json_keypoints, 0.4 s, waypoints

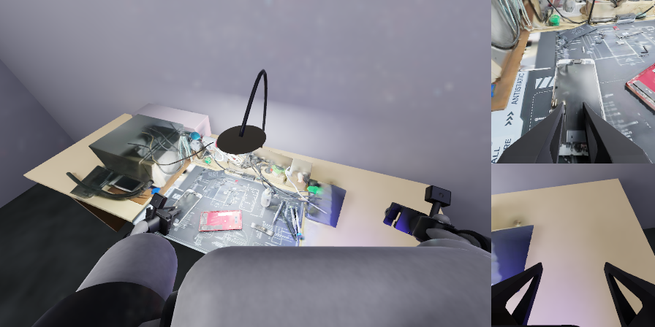R 313 -433 133, 61 -34 -71, -49 -87 -1, 89. L 402 332 15, 77 -39 -51, -47 -88 -3, 27. Base. Camera 63 61 633, 69 0 -72, 0 -100 1
{"right": {"points": [239.8, -391.4, 218.1, 340.2, -385.2, 132.9, 286.1, -480.1, 132.2]}, "left": {"points": [309.5, 379.1, 75.5, 390.5, 311.1, 14.3, 412.6, 352.4, 15.6]}, "base": [0.0, 0.0, 0.000]}

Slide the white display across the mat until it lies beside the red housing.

{"right": {"points": [239.8, -391.5, 218.1, 340.1, -385.3, 132.8, 286.2, -480.0, 132.2]}, "left": {"points": [279.4, 362.6, 74.6, 360.7, 294.1, 14.1, 383.1, 336.1, 15.4]}, "base": [0.0, 0.1, 0.000]}
